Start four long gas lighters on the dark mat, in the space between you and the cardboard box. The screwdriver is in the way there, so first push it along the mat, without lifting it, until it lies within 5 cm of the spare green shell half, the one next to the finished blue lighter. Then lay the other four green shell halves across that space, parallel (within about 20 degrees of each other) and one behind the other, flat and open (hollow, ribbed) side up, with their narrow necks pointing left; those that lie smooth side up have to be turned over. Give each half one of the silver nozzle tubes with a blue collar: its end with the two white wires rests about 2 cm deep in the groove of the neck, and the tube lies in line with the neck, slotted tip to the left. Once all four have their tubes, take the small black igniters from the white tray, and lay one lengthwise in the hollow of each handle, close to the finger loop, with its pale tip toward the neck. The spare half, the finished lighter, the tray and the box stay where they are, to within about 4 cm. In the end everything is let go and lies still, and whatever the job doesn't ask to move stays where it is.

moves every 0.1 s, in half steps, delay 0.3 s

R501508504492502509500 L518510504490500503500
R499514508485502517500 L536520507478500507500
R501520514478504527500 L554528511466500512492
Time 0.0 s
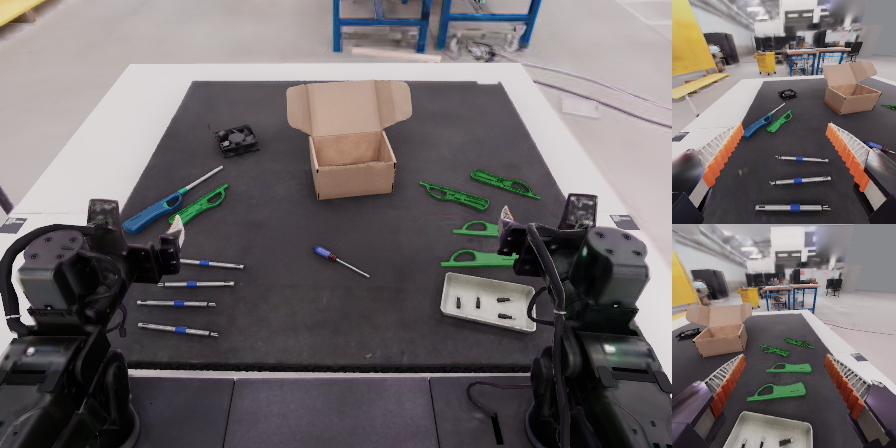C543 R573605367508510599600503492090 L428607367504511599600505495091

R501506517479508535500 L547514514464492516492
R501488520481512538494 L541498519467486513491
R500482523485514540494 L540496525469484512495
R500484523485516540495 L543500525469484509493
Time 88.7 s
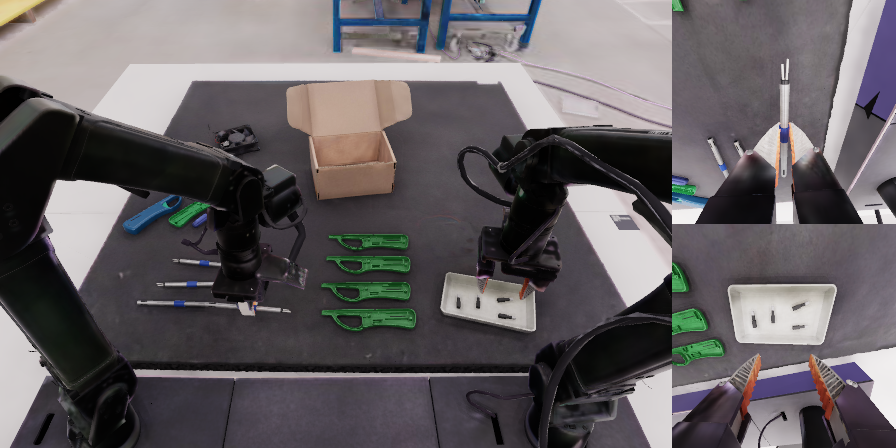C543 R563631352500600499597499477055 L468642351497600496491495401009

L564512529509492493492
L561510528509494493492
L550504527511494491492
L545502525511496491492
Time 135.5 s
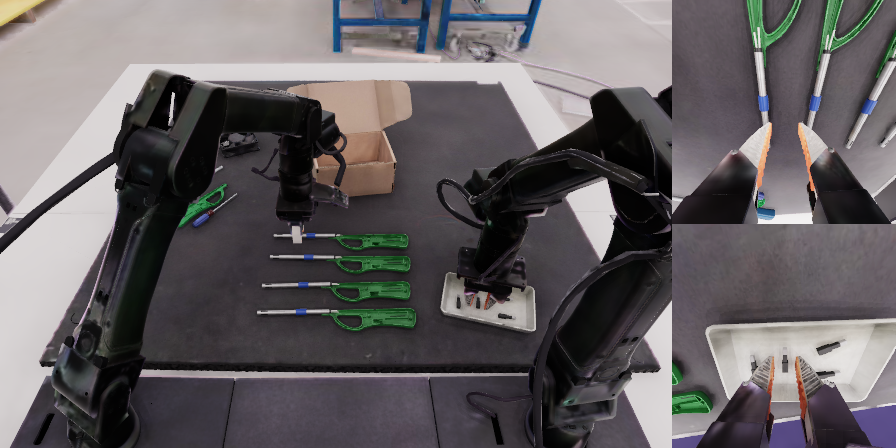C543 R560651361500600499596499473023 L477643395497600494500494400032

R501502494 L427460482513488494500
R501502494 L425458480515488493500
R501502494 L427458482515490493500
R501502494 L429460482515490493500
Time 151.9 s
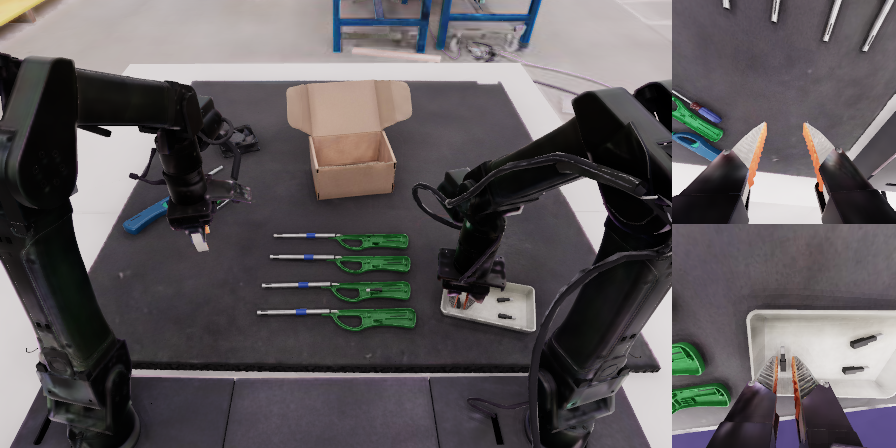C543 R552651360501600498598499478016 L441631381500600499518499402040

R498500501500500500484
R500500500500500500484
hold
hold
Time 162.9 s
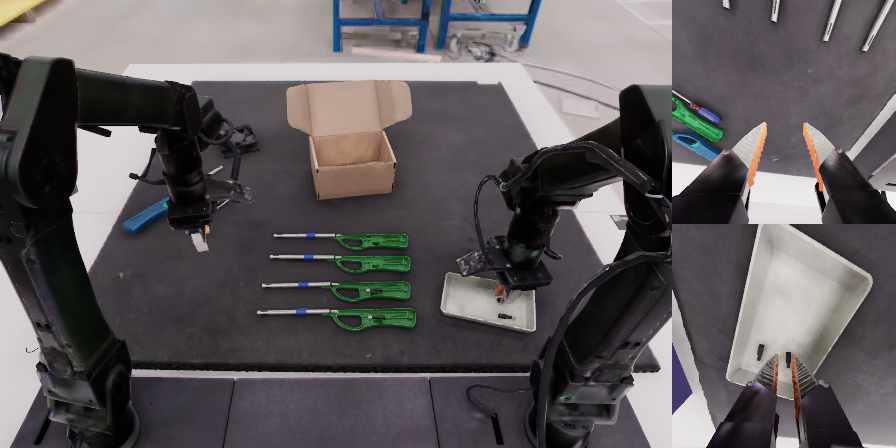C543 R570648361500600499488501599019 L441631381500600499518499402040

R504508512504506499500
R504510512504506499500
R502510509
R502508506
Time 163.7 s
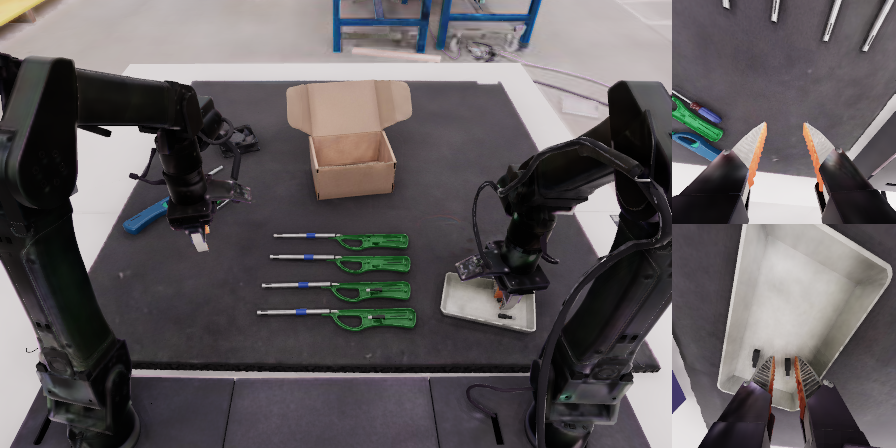C543 R570651362500600498489502599022 L441631381500600499518499402040

hold
hold
hold
hold
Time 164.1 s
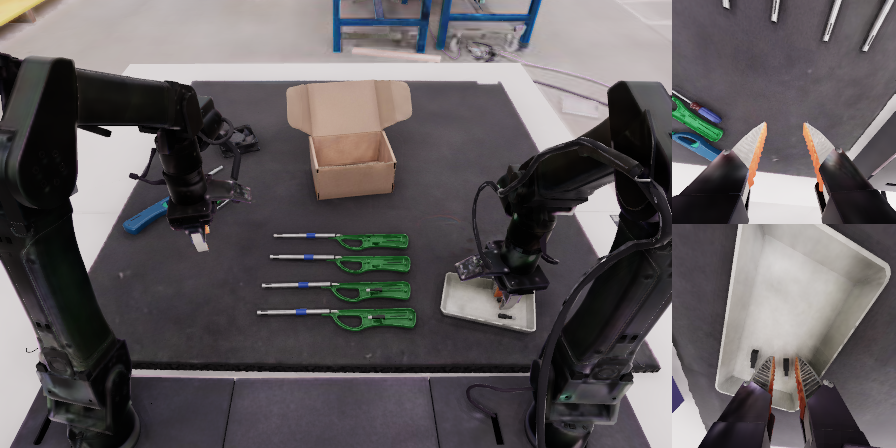C543 R570651362500600498489502599022 L441631381500600499518499402040

R500500500500500500478
R500500500500500500478
R500500500500498500493
hold
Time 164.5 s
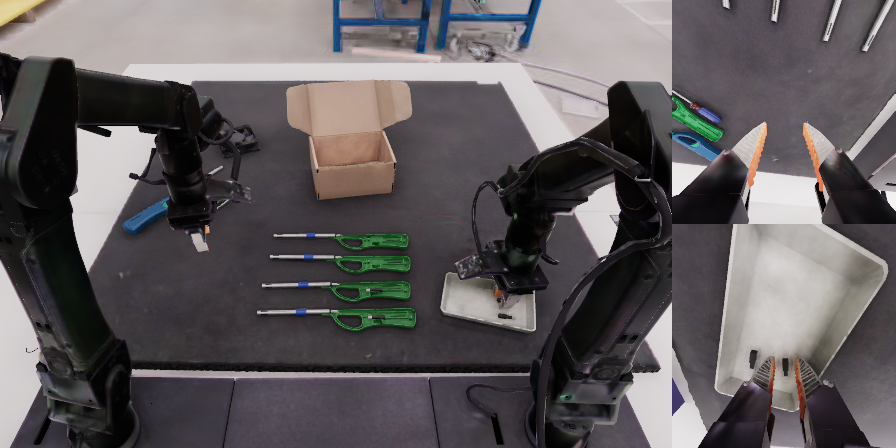C543 R570651362500600499491501600007 L441631381500600499518499402040

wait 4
R500478503
R499458506
R498438507500508500496
R495422509502518499496
R490422510502534499496
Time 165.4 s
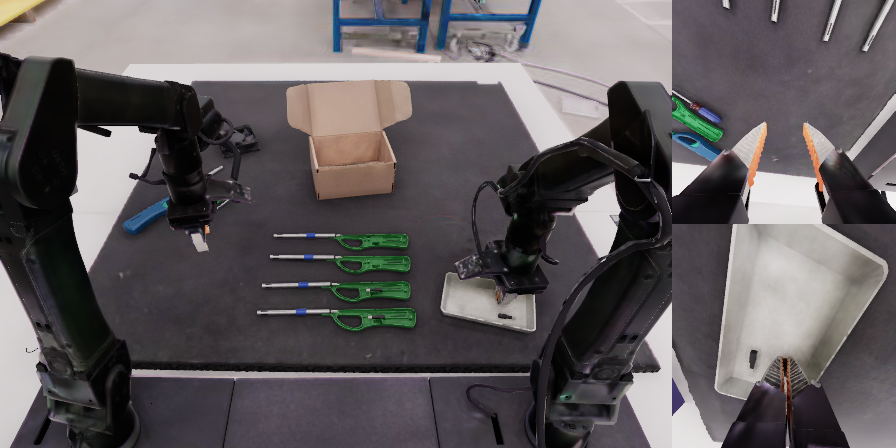C543 R570651362500600498491502600005 L441631381500600499518499402040

R485434504500546500496
R478448502497554500496
R471454505498556501496
R466456515500558500496
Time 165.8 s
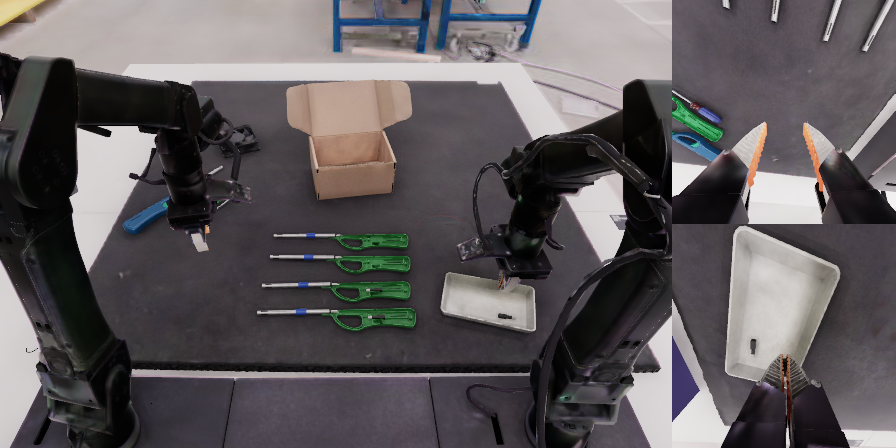C543 R570643364500600499503501600005 L441631381500600499518499402040

R465460520500560500496
R463466521500562500496
R462474520498562501496
R462482517497562500496
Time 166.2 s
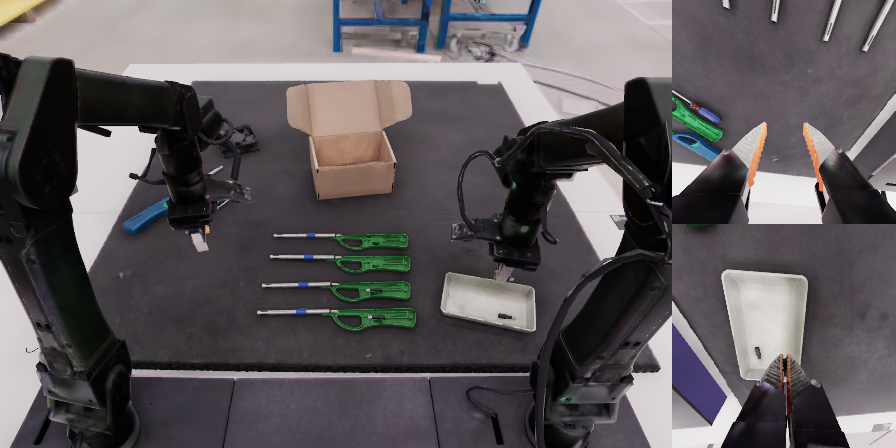C543 R566638366500600499529501596005 L441631381500600499518499402040

R461484518498562501496
R461484521498562501496
R462484523498564501496
R460484524498564501496
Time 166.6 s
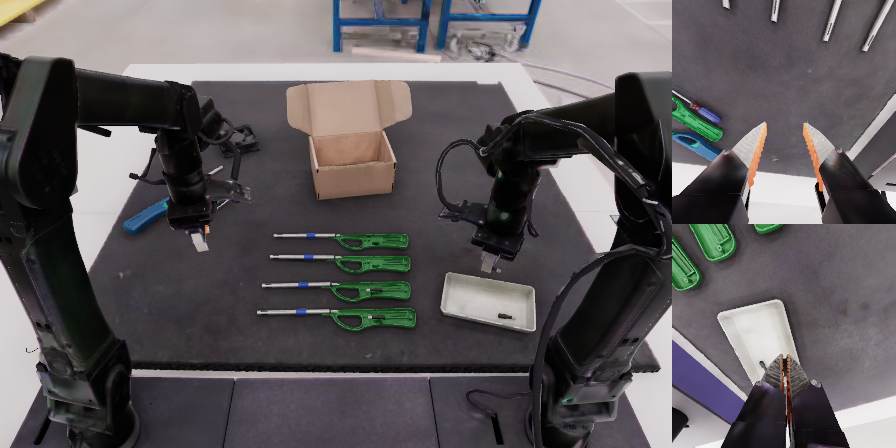C543 R561637369500600499555501584005 L441631381500600499518499402040

R460484524500562500496
R459482522500562500496
R459484522500562500496
R462484523500562500496
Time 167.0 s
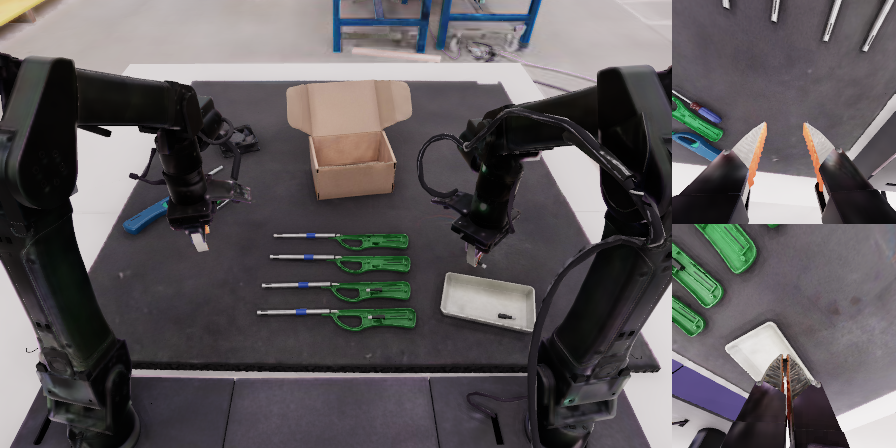C543 R556637373501600499577500564005 L441631381500600499518499402040

R462486523498562501496
R462486523498562501496
R459486522500562500496
R458486521500562500496
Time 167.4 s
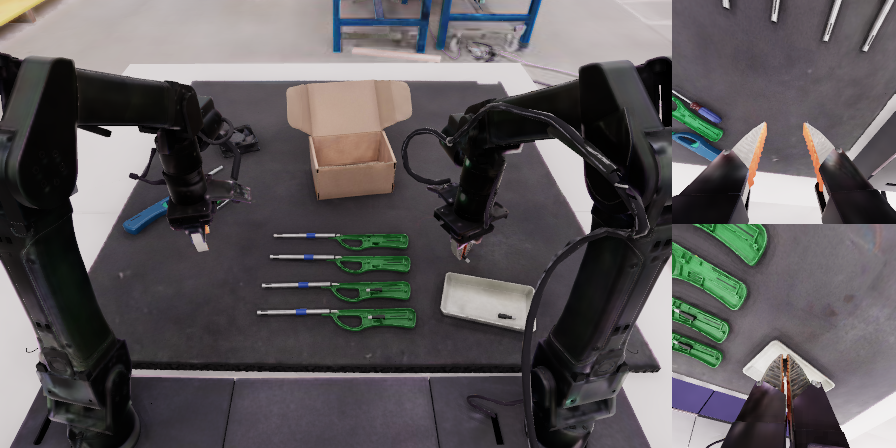C543 R551636377501600499592500540005 L441631381500600499518499402040

R456488522500562500496
R459488522498562501496
R460490524498562501496
R461488521498562501496
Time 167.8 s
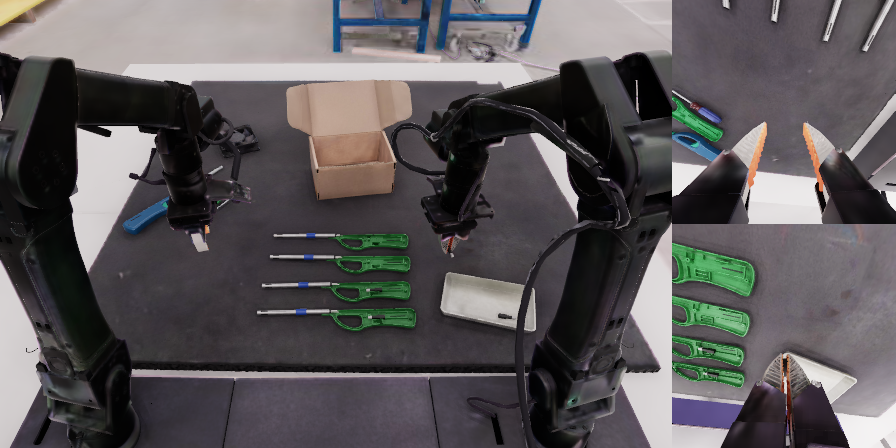C543 R546636380501600499599499512005 L441631381500600499518499402040

R458490521498562501496
R456490519498562501496
R456492519498562501496
R458492518498562501496
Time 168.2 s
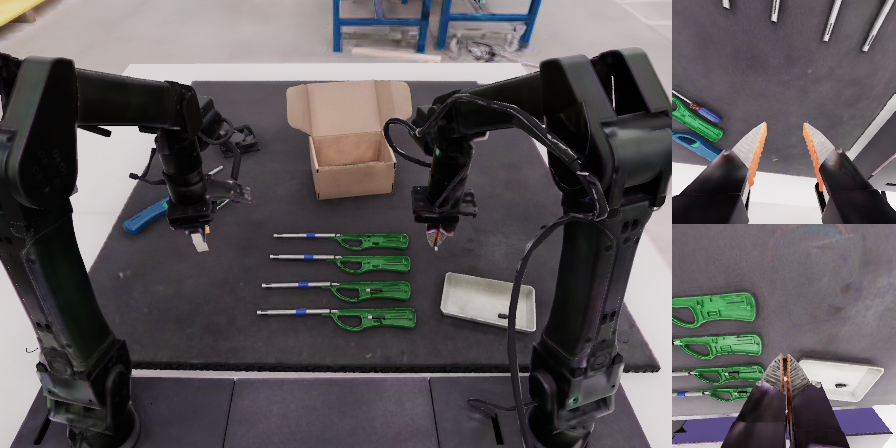C543 R541637385501600499599499483005 L441631381500600499518499402040

R458492518498560501496
R458492518498560501496
R457492516498560501496
R457494516498562501496
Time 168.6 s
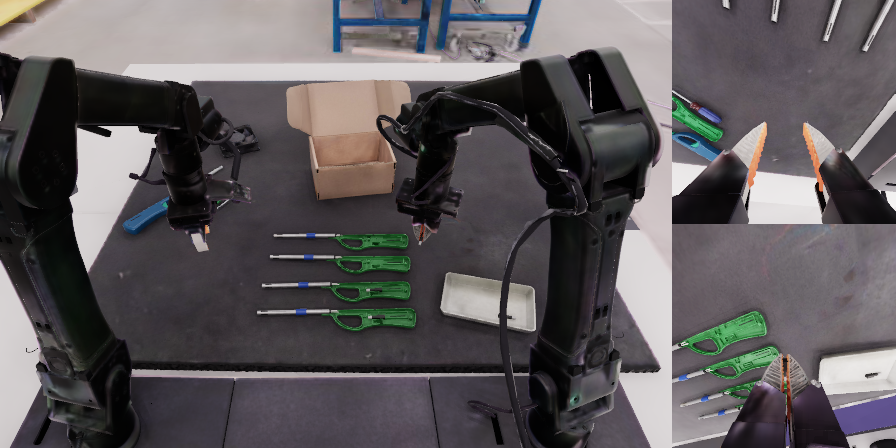C543 R536637389501600500590499456005 L441631381500600499518499402040

R457496516497562500496
R457498516497562500496
R458498515497560500496
R460500511497560500496
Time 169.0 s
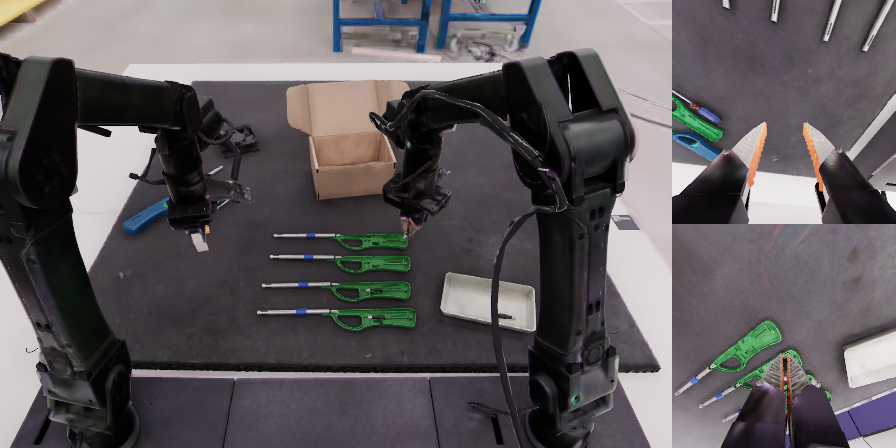C543 R531638392500600500573500432005 L441631381500600499518499402040

R462502513497560500496
R463508511497562500496
R463512511497562500496
R465516507497560500496
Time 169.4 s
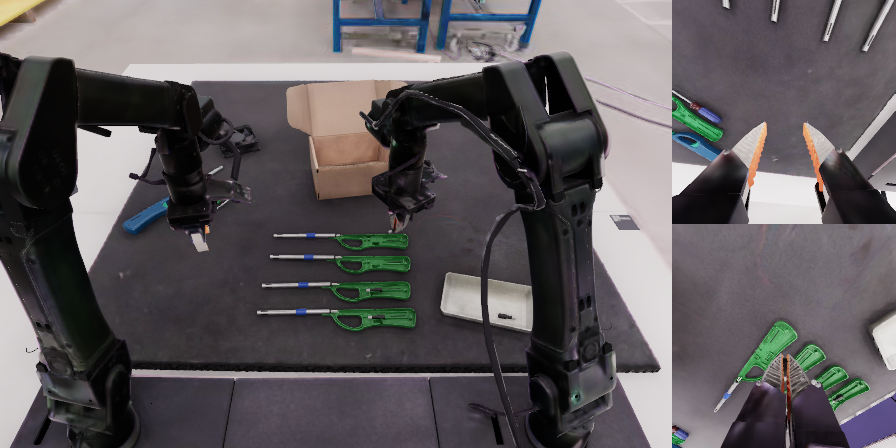C543 R526639396500600500551500414005 L441631381500600499518499402040

R468516505497556500496
R474510503497544500496
R477508506500534500496
R477508506501526502496
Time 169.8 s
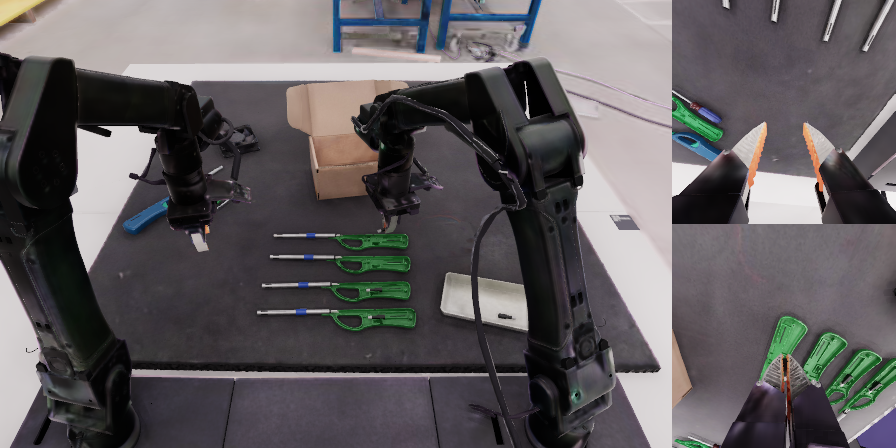C543 R523643398501600499525499403005 L441631381500600499518499402040

R477510506501522502496
R477506506501514502496
R477508506501508502496
R478508507
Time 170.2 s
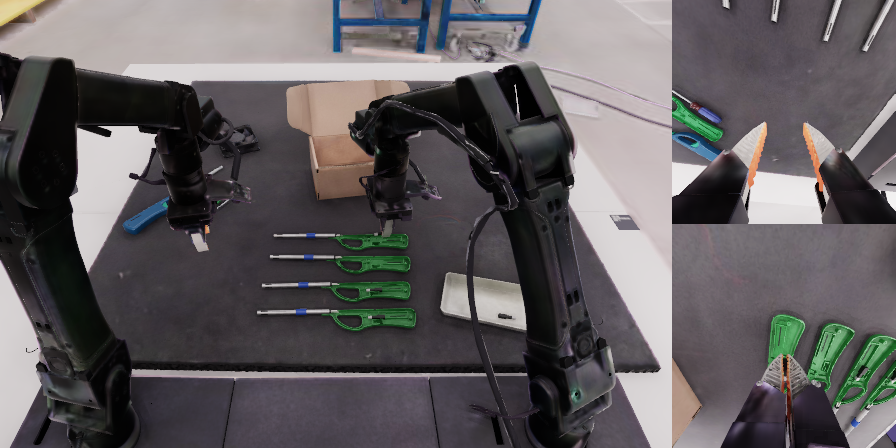C543 R522646398502600498509498400005 L441631381500600499518499402040

R476508509
R476504509
R478500507
R479496506
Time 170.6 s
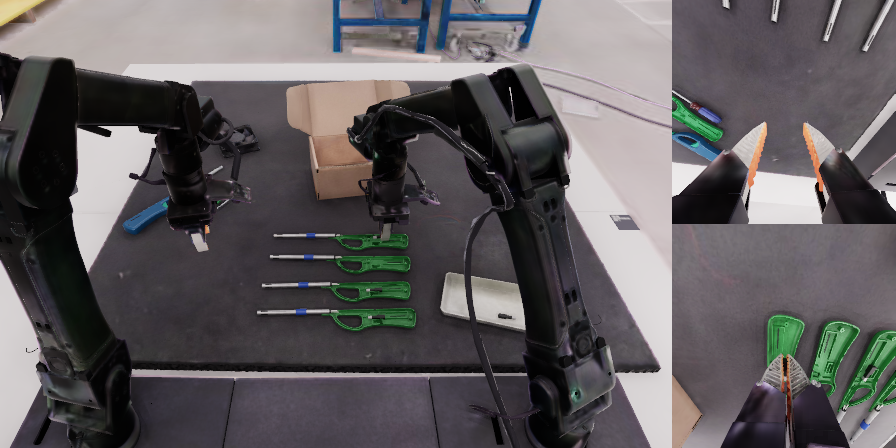C543 R522648398502600497506497400005 L441631381500600499518499402040

R479496506
R479496506
R482496504
R488498502
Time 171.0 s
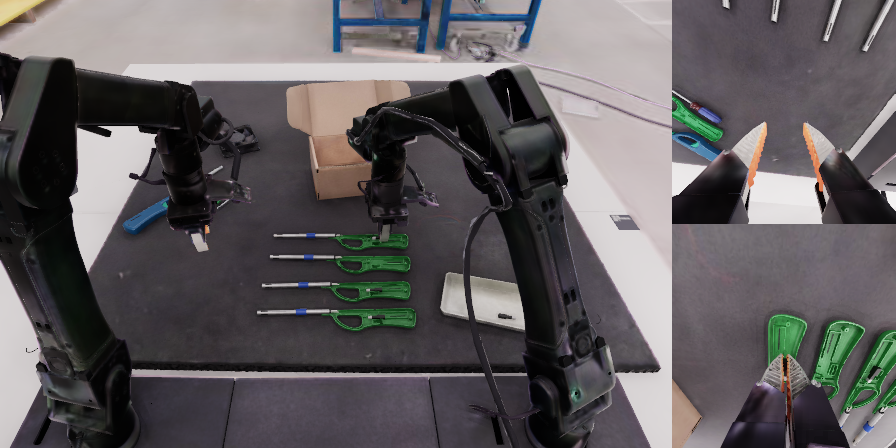C543 R521648398502600497506497400005 L441631381500600499518499402040

hold
hold
hold
R498502501
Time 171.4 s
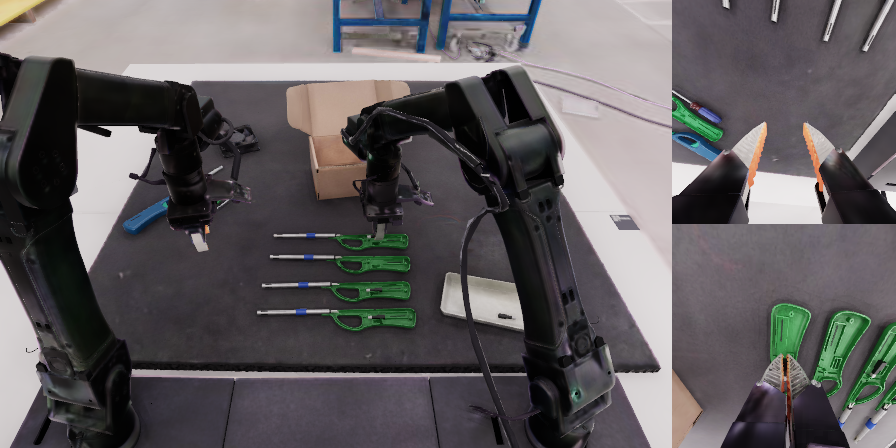C543 R519648399501600498506498400005 L441631381500600499518499402040

R496504501
R496506501
R493506501
R494504499501500502514
R496502501503500500508
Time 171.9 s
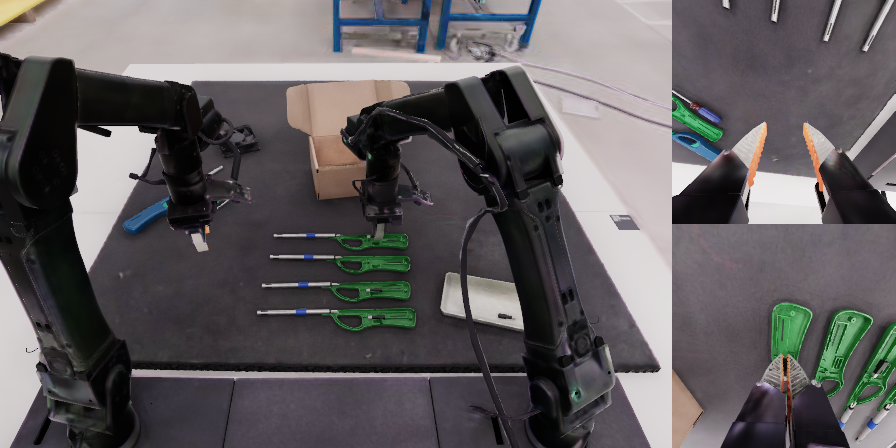C543 R519648399501600498506498400005 L441631381500600499518499402040

R497500500503500500505
hold
R502500496
R501500494
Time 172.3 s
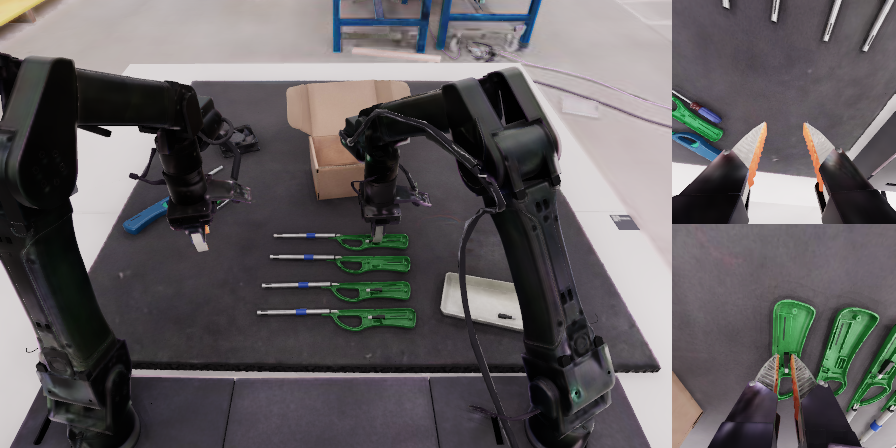C543 R518649399501600499506499400013 L441631381500600499518499402040

R503500495
R505480491
R507458489
R519436479497502500500
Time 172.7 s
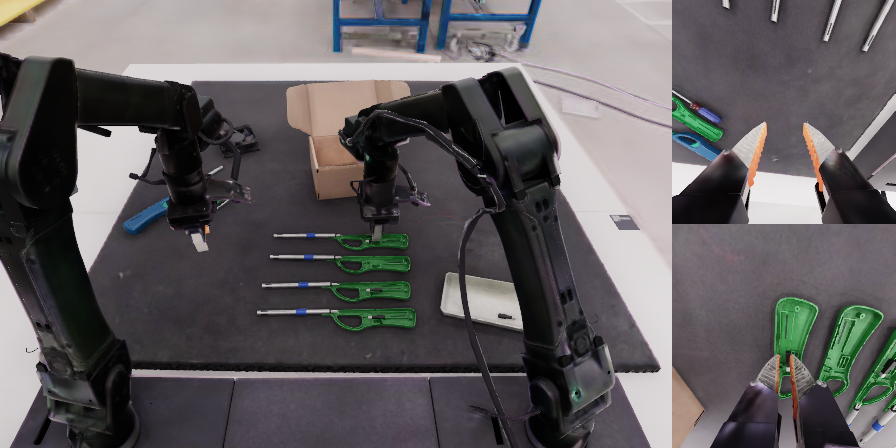C543 R518649400501600500506500400013 L441631381500600499518499402040

R534414468499504498500
R551410455500506500500
R567420442500508500500
R576446432497508500500
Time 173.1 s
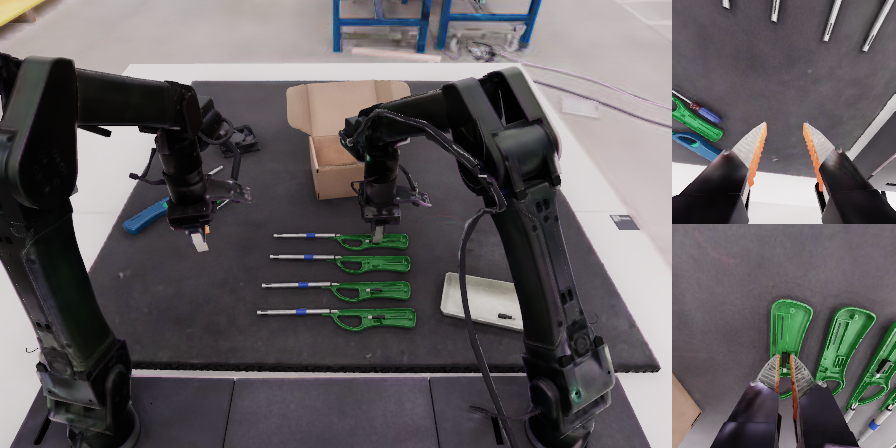C543 R519646398501600499506498400013 L441631381500600499518499402040

R583466434497510500500
R582474440500510500500
R574474449504508502500
R569474455508508504500
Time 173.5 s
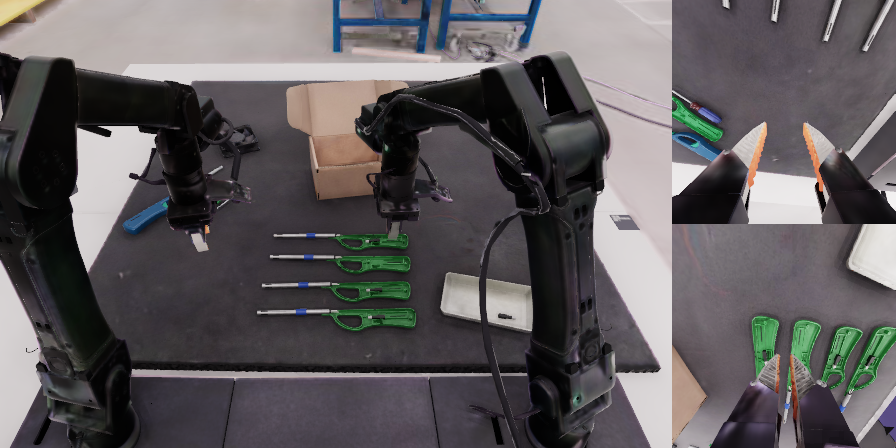C543 R528638387502600497502497400013 L441631381500600499518499402040

R568476457508506504500
R569482455508504504500
R569484455508504504500
R568490454507502502500
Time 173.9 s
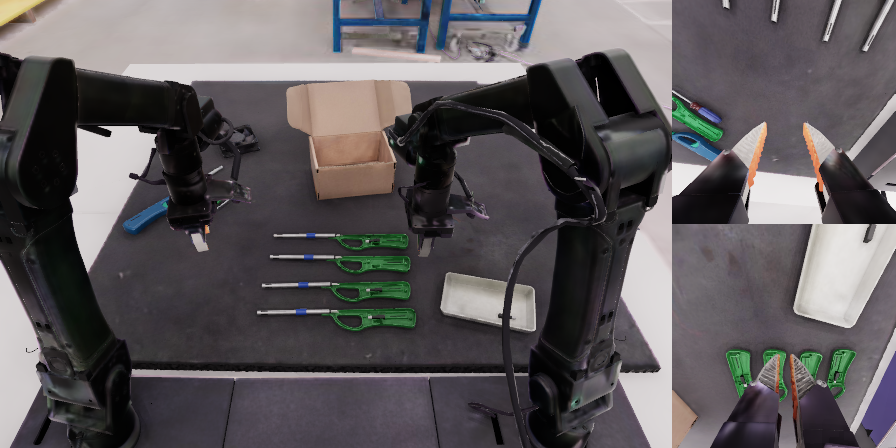C543 R539637377502600496496496400013 L441631381500600499518499402040

R568492454507502502500
R568496454507502502500
R570498453507502502500
R570502453507502502504
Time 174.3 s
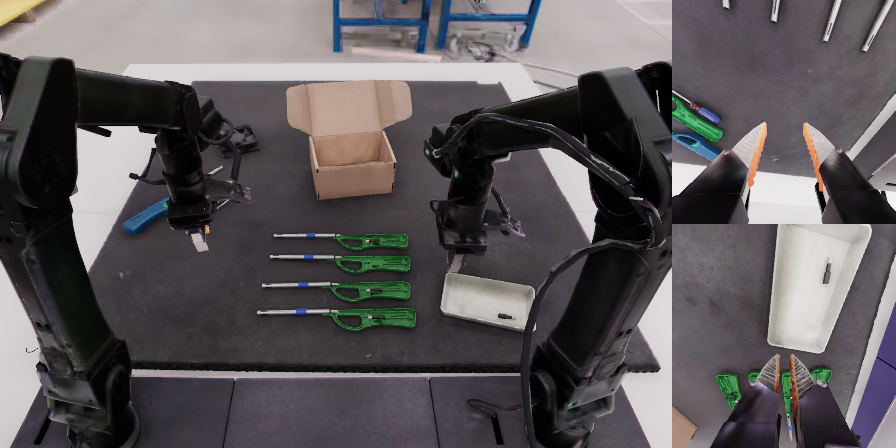C543 R550637367502600496491496400013 L441631381500600499518499402040

R564504455507500502500
R545502470506498501500
R535510480506496501500
R531516488507496499500
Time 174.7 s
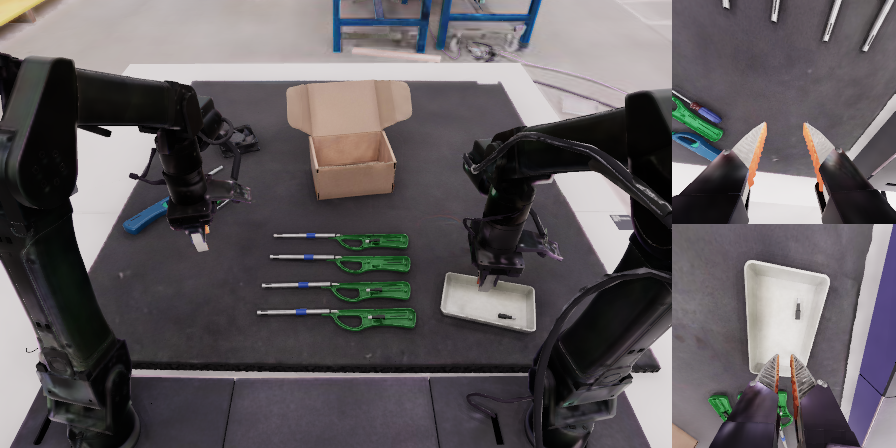C543 R561639358501600496486496401016 L441631381500600499518499402040

R533520487506498501500
R528516490508498501500
R520512502508498501500
R512510508508496501500
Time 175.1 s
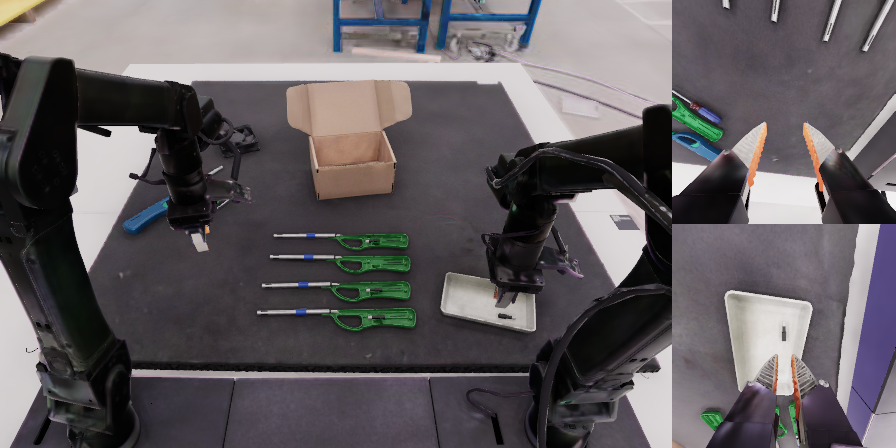C543 R566642353501600495485495401016 L441631381500600499518499402040

R507510512508496501500
R507514509506498501500
R508518504
R510520503
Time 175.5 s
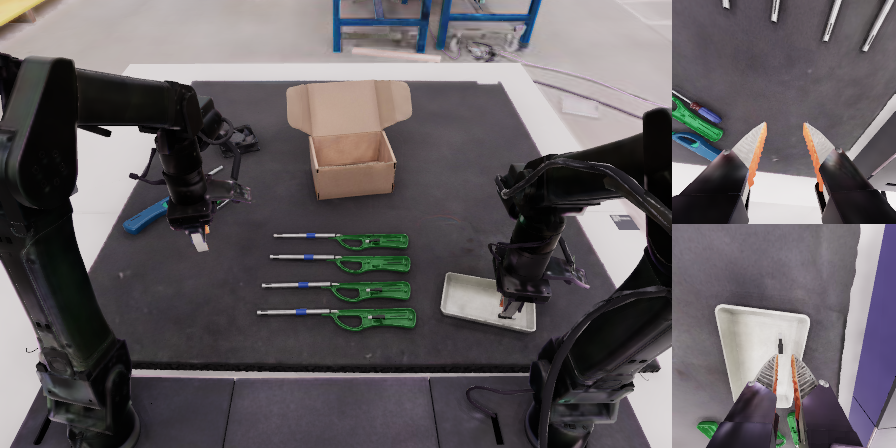C543 R568645354501600498485498401016 L441631381500600499518499402040

R508514501
R508508501
R507504502
R507502499
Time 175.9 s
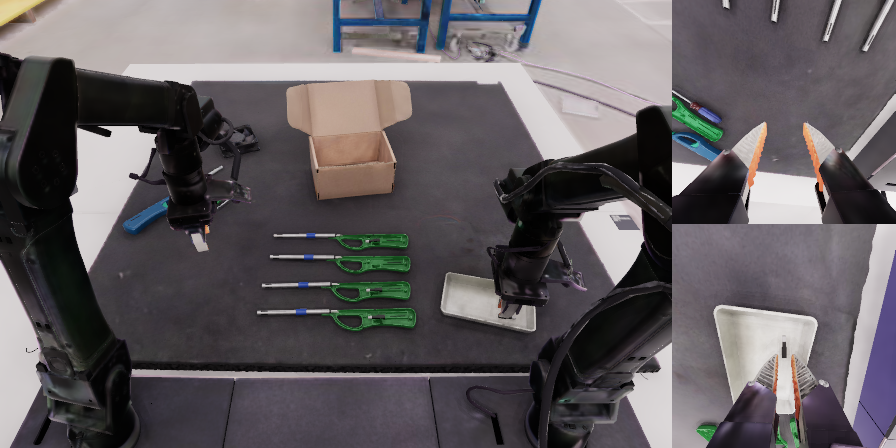C543 R568647354501600498484498401016 L441631381500600499518499402040

R506502498
R508502497
R505502496
R503502498
